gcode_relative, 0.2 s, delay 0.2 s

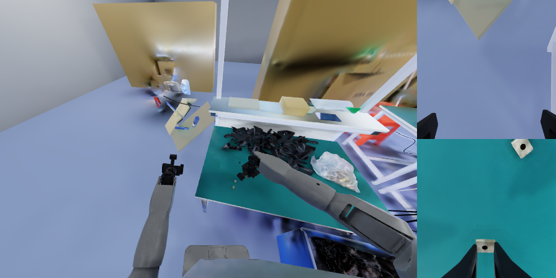R 536 -212 45, -1 -1 -100, 83 56 -1, 14. L 595 305 83, 78 11 -62, 1 -99 -17, 89. Base. Camera 157 60 817, 69 0 -72, 0 -100 0

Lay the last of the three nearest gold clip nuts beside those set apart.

T1 G91 G1 X6.2 Y24.2 Z-2.1 A0.3 B0.1 C-1.5 S10.1
T2 G91 G1 X0.0 Y0.0 Z0.0 A0.0 B0.0 C0.0 S89.0
